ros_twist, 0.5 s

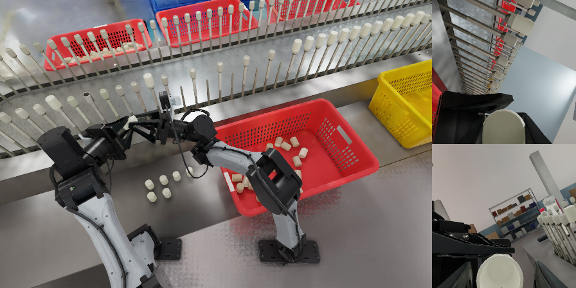R 271 236 375, -7 92 39, 86 26 -44, 47. L 262 255 376, 91 -34 -22, 34 31 89, 28. Camera -116 -4 874, 54 3 -84, 2 -100 -2

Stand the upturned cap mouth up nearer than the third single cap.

right_twist: {linear: {x: -0.001, y: -0.001, z: 0.000}, angular: {x: 0.00, y: 0.00, z: 0.02}}
right_gripper: {position: 0.027}
left_twist: {linear: {x: 0.000, y: 0.001, z: 0.000}, angular: {x: 0.00, y: 0.00, z: 0.01}}
left_gripper: {position: 0.023}
